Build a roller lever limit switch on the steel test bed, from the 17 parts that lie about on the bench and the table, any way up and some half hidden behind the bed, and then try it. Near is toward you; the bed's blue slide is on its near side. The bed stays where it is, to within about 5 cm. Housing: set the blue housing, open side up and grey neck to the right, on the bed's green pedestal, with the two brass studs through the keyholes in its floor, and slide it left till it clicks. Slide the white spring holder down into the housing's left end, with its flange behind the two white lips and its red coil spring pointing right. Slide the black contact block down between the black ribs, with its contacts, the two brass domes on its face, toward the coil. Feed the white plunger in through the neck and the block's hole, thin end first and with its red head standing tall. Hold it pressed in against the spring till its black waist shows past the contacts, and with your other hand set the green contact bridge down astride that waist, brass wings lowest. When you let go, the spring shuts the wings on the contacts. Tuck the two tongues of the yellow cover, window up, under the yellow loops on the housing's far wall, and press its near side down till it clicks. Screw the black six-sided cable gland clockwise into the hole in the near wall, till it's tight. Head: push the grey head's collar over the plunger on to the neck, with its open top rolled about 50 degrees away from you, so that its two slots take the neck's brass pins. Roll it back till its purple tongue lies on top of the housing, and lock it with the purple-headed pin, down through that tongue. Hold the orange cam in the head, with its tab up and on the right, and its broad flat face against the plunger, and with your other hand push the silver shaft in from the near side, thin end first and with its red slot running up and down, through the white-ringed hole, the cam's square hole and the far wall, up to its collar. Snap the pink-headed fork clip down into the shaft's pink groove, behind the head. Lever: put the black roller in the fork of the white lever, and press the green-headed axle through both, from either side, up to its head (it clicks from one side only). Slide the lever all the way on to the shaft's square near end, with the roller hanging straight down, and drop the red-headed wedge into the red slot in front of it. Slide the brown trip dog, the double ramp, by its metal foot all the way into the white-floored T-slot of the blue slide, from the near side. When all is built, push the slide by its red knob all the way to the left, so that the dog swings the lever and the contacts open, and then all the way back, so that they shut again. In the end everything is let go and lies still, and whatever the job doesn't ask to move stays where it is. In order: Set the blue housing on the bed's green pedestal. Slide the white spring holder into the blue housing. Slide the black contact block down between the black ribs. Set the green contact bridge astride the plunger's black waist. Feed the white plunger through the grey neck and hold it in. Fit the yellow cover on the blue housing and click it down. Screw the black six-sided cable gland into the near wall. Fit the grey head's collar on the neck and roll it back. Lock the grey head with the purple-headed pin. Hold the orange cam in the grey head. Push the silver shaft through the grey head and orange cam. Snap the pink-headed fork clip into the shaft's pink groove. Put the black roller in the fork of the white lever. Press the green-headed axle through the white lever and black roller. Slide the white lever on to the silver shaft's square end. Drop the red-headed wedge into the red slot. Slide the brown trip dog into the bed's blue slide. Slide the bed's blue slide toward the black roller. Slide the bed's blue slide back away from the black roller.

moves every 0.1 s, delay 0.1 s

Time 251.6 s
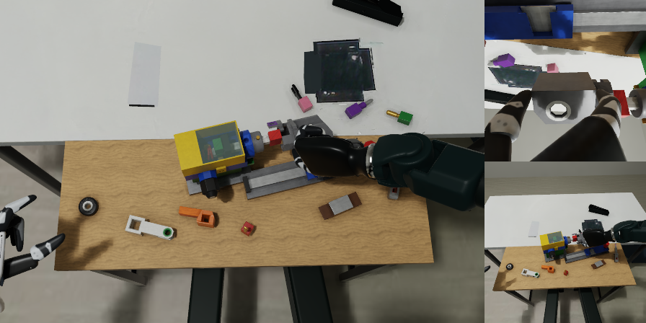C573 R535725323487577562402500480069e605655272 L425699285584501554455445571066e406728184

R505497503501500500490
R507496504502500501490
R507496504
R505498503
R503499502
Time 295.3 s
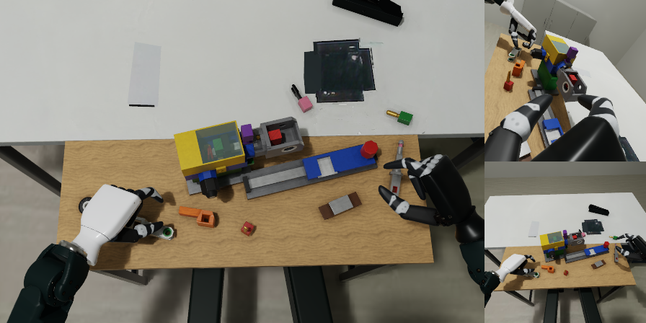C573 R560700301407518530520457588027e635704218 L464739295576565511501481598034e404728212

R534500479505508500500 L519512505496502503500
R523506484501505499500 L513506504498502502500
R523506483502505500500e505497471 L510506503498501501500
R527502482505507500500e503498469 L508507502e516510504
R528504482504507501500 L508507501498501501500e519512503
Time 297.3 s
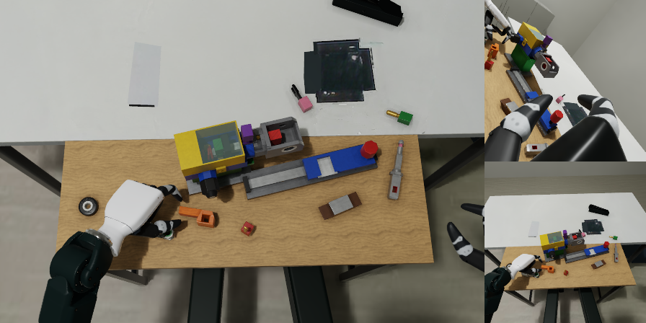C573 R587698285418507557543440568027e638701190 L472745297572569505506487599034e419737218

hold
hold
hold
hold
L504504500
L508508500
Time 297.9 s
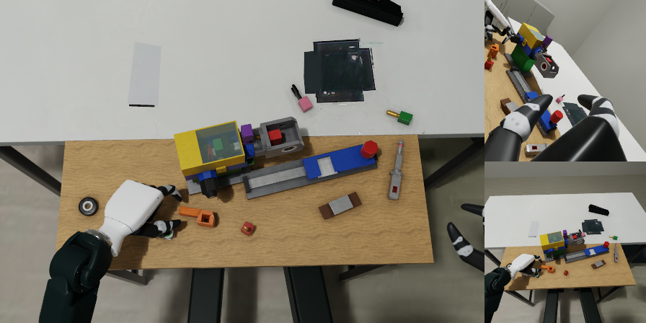C573 R587698285418506557543440568027e638701190 L472745297572569505505487599034e420738218

L509508500500500500500
L509507500
L508505501
L507505501
L507505500
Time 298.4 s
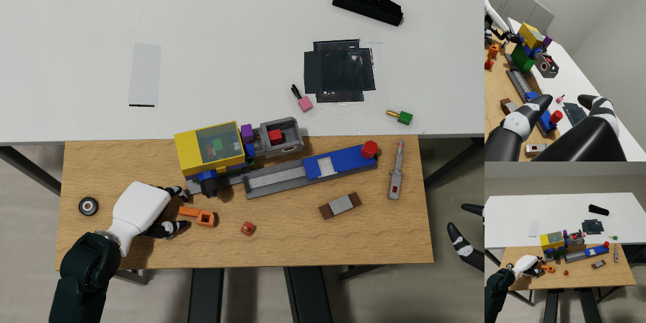C573 R587698285418506557543440568027e638701190 L475749297572570505505488599034e423739217

L505503500e509504499
L505503500e509504500
L505503501
L502502501500500500466
L501500500500500500466
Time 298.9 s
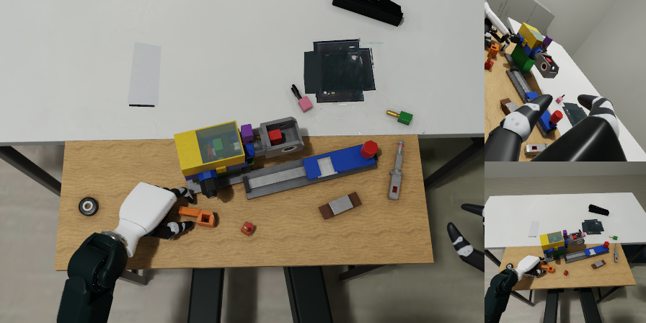C573 R587698285418506557543440568027e638700190 L477751297572570505505488599024e425741217

L501499500500500500491
L501499501500500500491
L500499501500500500491
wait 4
R495499504494496501509 L500488500
R490499508488492502509 L500475500
R486498510487491501506 L498463502502501500491
R485494512489492500500 L494457503504501501491
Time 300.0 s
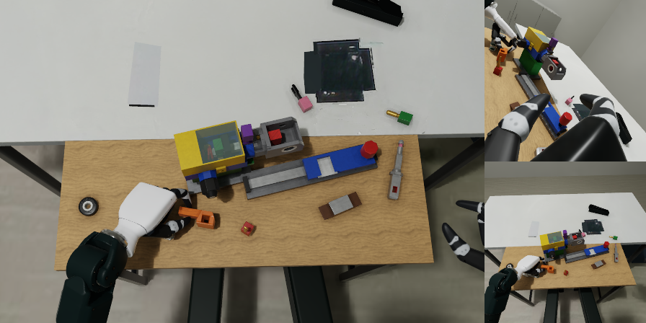C573 R585699285415509553541448575033e639699192 L477749296571570503505490599014e425740218

R484494513490493500500 L491457504504501501491e492491522
R483493514491493500500 L491457504504501501491e491489524
R482492514491493501500 L492457505504501501491
R481492514491493501500e499500523 L491456505505502502491
R487492510495495500500e498502515 L494469504504502502491
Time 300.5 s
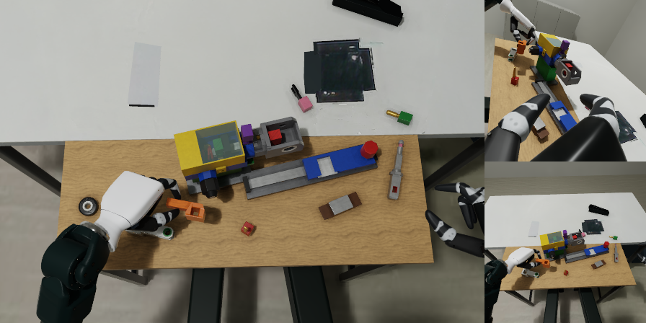C573 R577698292409516539532467589033e641694202 L473729297570571504507488599014e420735230

R486492510495495501500 L494469505505502502491
R483495513492494502500 L495465504504502502491
R479494514491493502500 L493458506505502503491e477470528
R485492511495495502500 L496468505505502502491e479474520
R485491512495495502500 L495470506505503503491
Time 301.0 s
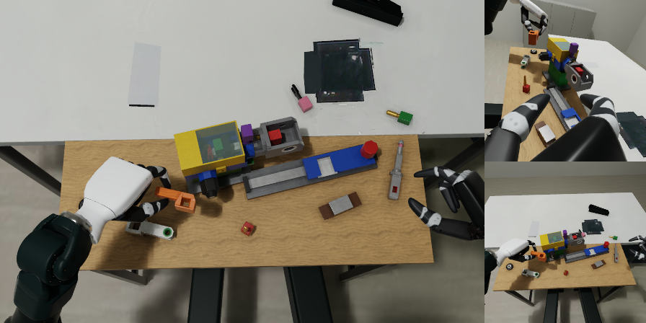C573 R570697297406519528524480595033e641694210 L470713298568573506510483598014e414726241

R482495514491494502500 L498467506505504503491
R479493516491494502500 L497459509506504504491
R485490512496496501500 L497469508505503503491e482469517
R484491511495495501500 L500469509506503504491e484467517
R480494512491493502500 L501468511507504506491
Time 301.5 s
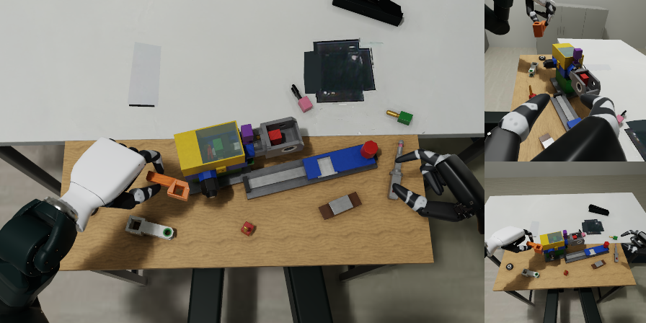C573 R563696302404520519518493598033e638695220 L469700301564576507517477596014e408713250

R477493515490493502500 L504460513508506506491
R483490512495495502500 L503471509506504504491e490466516
R481490512495495502500 L508473511507504506491e491463516
R477493514490493503500 L512473515509505509491
R476493515490493503500 L516471516509506509491
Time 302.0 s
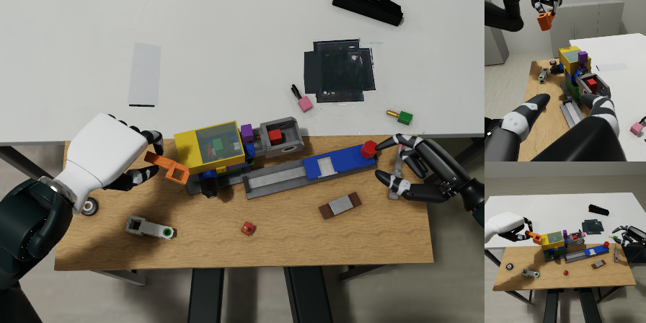C573 R556696308402519507509509599033e634695231 L472688306557582510526471592014e405698259

R472489518490492503500 L522475519511508509491
R468489519488491503500 L528481521512509510491e511471522
R474489515492493503500 L524488515509507507491e506476514
R474486513493493503500e484484531 L523495514509506508491
R473491513489492503500e482481532 L527499517510507509491
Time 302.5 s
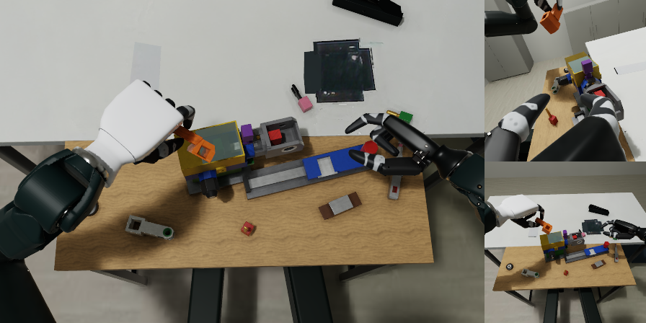C573 R545695315401515493497528596033e626694246 L482680314546587518541462583014e410686269

R477488515492493502500 L530502514508508507491
R476484515493493503500 L533505511507507506491
R475489512491493503500 L533510511508506506491
R473493512490493502500e477482528 L538513510508508507491
R480492507494495502500e486481519 L526509505504506505491
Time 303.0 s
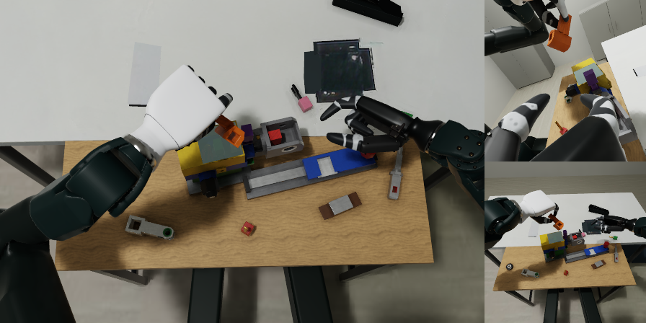C573 R536694321402510482488542590033e619689257 L493682320538589526552457573014e418685275

R480488508494494502500 L525510503503504503491
R479486510492493503500 L526512504505503503491
R476492510491493502500 L530515501504505504491
R481493505494495502500 L521511499502504502491
R481493502493495502500e484484514 L509503500
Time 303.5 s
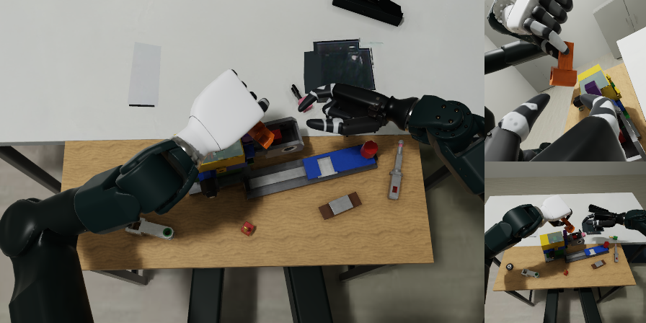C573 R527693325404503471477555580033e610683267 L507690322532590530561456566014e428688278

R481496501491494502500e483483515 L502499501
R483492504494495501500
R483487504496496502500 L500498501
R488492501496496502500 L501498501
R490497498497497501500 L501498500
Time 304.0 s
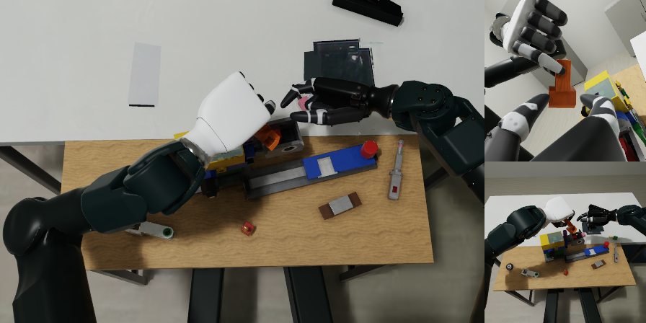C573 R520692327407498464471563572033e603679273 L508690322532590530562456565014e429689279

R491498497e496490504
R491498496498499501500e497488504
R492495498499499500500
R493492499499499501500
R495495499
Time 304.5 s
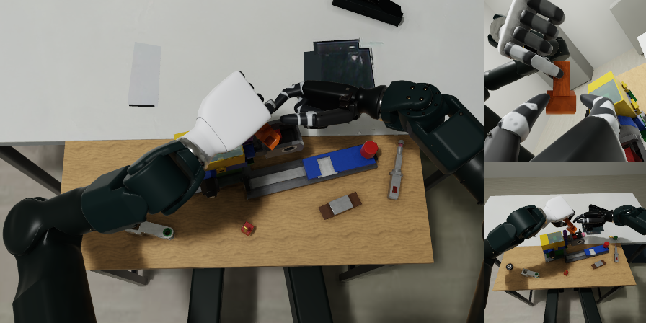C573 R516692325408496462469565569033e600676274 L508690322532590530562456565014e429689279

R497498499 Le503504500
R499499499e499494501 Le503504500
Re500494501
R500497501 L500502500
R500497501
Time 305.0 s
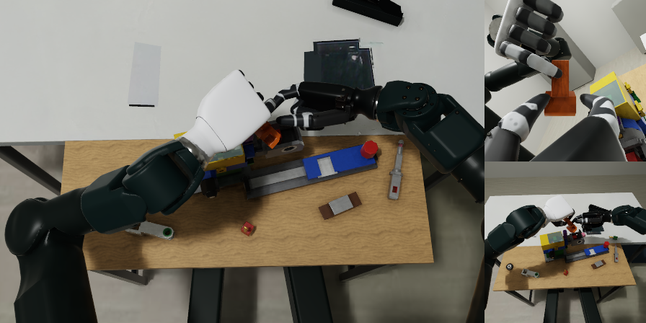C573 R515692325408495461468566568033e599675275 L508689322533589531562455564014e430689279

hold
hold
hold
hold
hold
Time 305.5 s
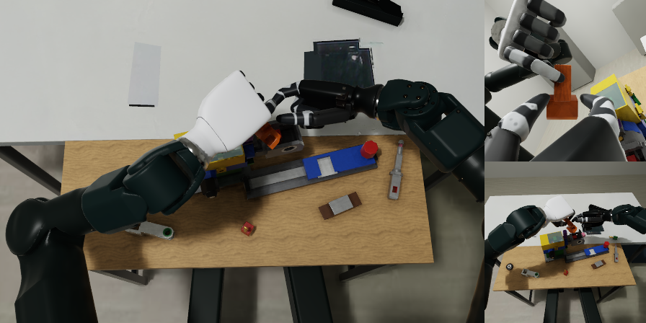C573 R515691325408495461468566568033e599675275 L508690322533589531562455564014e430689279

R495500498
R490501495
R489501494
R490501494
R491501495e496493503
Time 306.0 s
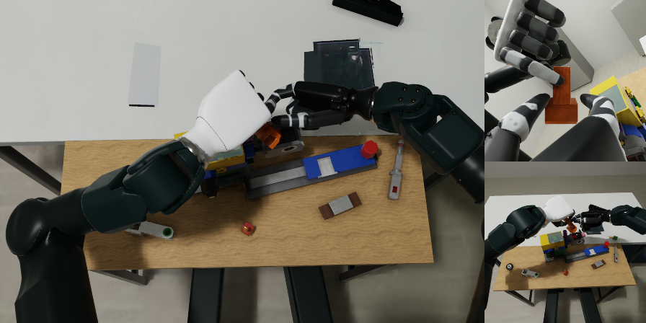C573 R513691324408495462469566569033e599674275 L508690322533589531562455564014e430689279

R491501495e496491503
R492498496
R492495497
R492498496
R495500497500499500463
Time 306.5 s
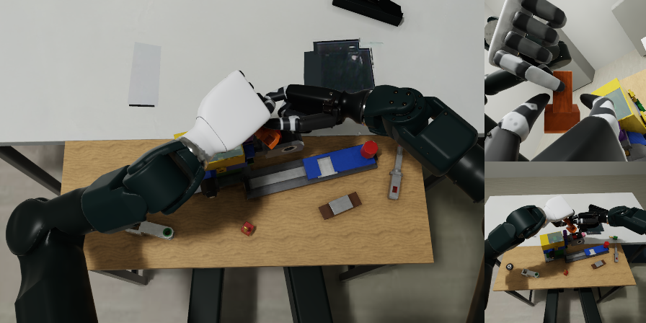C573 R509691323408495462468566568033e598672276 L508690322532590531562456565014e430689279

R497500497500499500463
R498501499500499499485
R499501499500499499485
R498501499500499500485
R498502499
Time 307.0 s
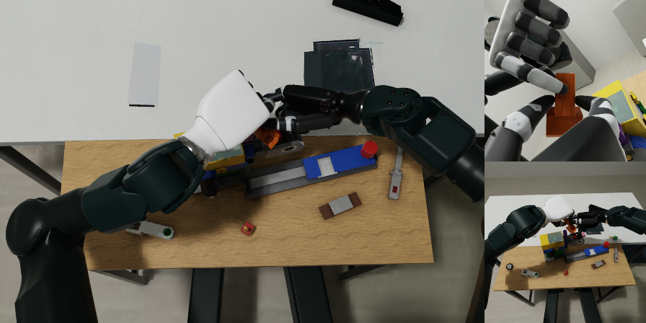C573 R508690323408494462468566568020e598672276 L508690323532590531562456565014e430690279

R499501499
hold
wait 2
L500500499500501500523
L500500499500500500523
L500500500500500500513
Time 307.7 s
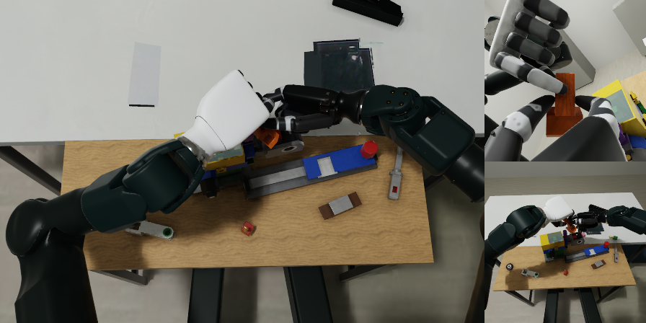C573 R508691323408495461468566568020e598672276 L508690323532589531562455565019e430689279

L499501501
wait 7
L496490496
L492479492
L483475488501498493500
L474478487502496485500
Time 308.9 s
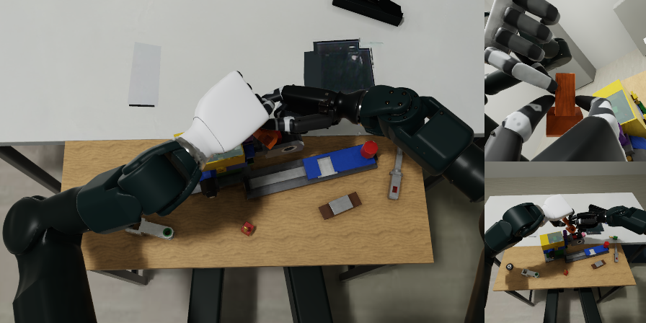C573 R508691322408495461467566568020e597672276 L507686320534589530561455565025e428688278

R501503498505500496490e502488500 L466492484500495483500
R502506496510499492490e504483500 L462503483499495484500
R502500497510499493490 L469506487499496488500
R503497498511498494490 L468508487499496489500e483537470
R505505495512497493490 L466508485499496487500e486541465
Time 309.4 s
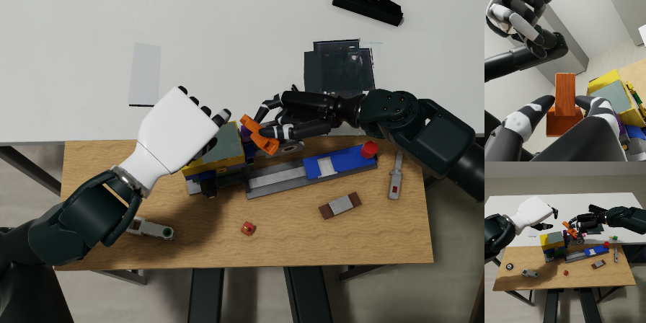C573 R508694320409506459471562573020e599668276 L493681314552579533544442568025e415697268

R506508494511498493490 L468509485499496487500
R506508493510498493490 L467511485499496488500
R506509493511497493490 L465511485499496487500
R506509493511497494490 L464511486499495488500e493536456
R506509492511497495490 L463514485498495489500e498536454
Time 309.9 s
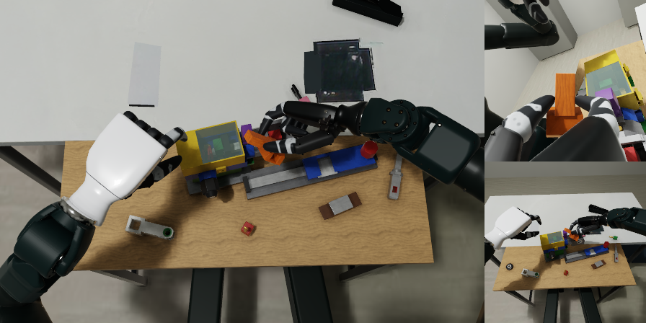C573 R510699316414526457474551582020e601665275 L478683307566566536527434570025e408713251

R507511491511496494490 L465512484499495487500
R507511492511496494490 L465512485499495487500
R507512492511496495490 L464514484498495487500
R506512491511495495490 L463514484498495487500
R506513490510495495490 L463514486498495488500
